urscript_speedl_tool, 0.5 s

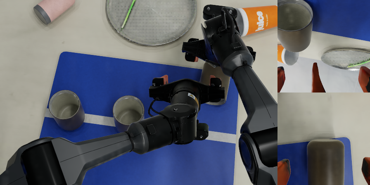R 194 876 441, 17 96 21, 96 -12 -23, 99. L 117 859 374, 18 71 68, -98 17 9, 99. Camera 993, 0 93 37, 100 0 0

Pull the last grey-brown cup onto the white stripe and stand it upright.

speedl(in_tool([0.000, 0.000, 0.000, 0.00, 0.00, 0.00]), a=5) # right
rq_move(0) # right
speedl(in_tool([0.026, -0.059, 0.028, 0.07, -0.07, 0.13]), a=5) # left
rq_move(1) # left
